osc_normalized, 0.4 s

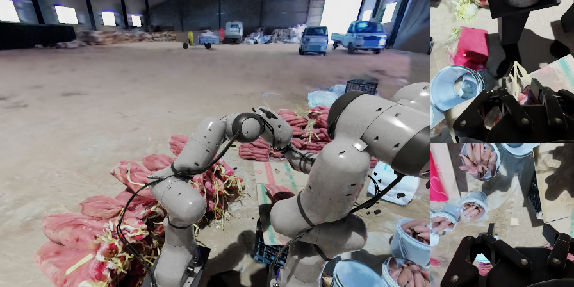R 375 -631 347, 34 -7 -94, 20 98 -1, 89. L 269 -308 119, -44 10 -89, 22 97 0, 51. Camera -520 -73 883, 86 25 -45, 28 -96 0

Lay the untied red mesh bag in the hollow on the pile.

[0.001, 0.001, -0.001, 0.000, 0.000, 0.000, -0.99, -0.018, 0.003, -0.047, 0.000, -0.003, -0.009, -0.15]
